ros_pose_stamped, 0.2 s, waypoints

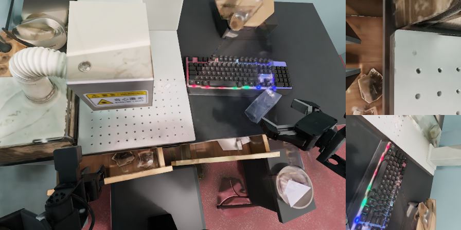R 254 -313 133, 77 27 -58, 36 -93 4, 107. L 161 202 -70, 40 0 -92, 0 -100 0, 36. Camera 157 28 497, 28 -17 -95, -14 -98 14
right_pose: {position: {x: 0.2538, y: -0.3133, z: 0.1332}, orientation: {x: -0.873, y: -0.170, z: -0.453, w: 0.066}}
right_gripper: {position: 0.1066}
left_pose: {position: {x: 0.1613, y: 0.2019, z: -0.0697}, orientation: {x: 0.979, y: -0.002, z: 0.204, w: 0.001}}
left_gripper: {position: 0.0362}

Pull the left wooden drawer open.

right_pose: {position: {x: 0.2503, y: -0.3063, z: 0.1291}, orientation: {x: -0.871, y: -0.191, z: -0.448, w: 0.067}}
right_gripper: {position: 0.1058}
left_pose: {position: {x: 0.1615, y: 0.2011, z: -0.0811}, orientation: {x: 0.981, y: -0.002, z: 0.195, w: 0.003}}
left_gripper: {position: 0.0349}
